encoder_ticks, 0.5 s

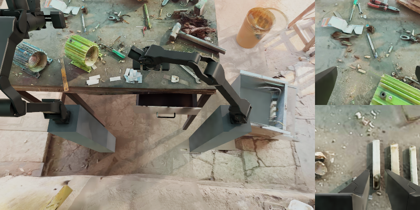R joints 64 138 114 -54 24 63, 287 -6 18, 44 -2 -90, -4 -100 0, 16. L joints -1 70 75 -44 0 -1, 355 423 283, 77 -2 -64, -1 -100 1, 86. Camera -263 -21 920, 34 -1 -94, 0 -100 1
2775,3620,3343,1429,2317,2770,16,2037,2848,2897,1548,2052,2039,86

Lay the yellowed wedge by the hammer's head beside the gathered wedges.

2774,3532,3367,1304,2286,2767,44,2037,2848,2897,1548,2052,2039,86
